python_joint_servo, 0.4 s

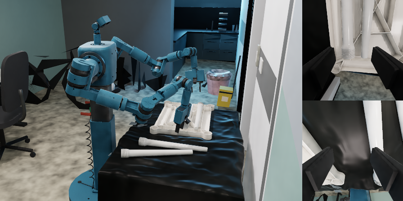R joints 161 -95 28 55 67 -103 -102, 523 -162 110, -15 9 -98, -41 -91 -2, 53. L joints -146 -76 130 -73 -49 100 62, 643 342 196, 11 -20 -97, -98 13 -14, 52. Camera 514 -1777 881, -9 93 -34, 99 10 0
right.servo_j([2.818, -1.654, 0.494, 0.957, 1.174, -1.796, -1.786])
right.gripper.move(0.053)
left.servo_j([-2.554, -1.334, 2.262, -1.266, -0.847, 1.745, 1.087])
left.gripper.move(0.052)

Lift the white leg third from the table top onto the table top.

right.servo_j([2.818, -1.627, 0.501, 0.871, 1.191, -1.884, -2.204])
right.gripper.move(0.052)
left.servo_j([-2.556, -1.339, 2.265, -1.264, -0.844, 1.746, 1.081])
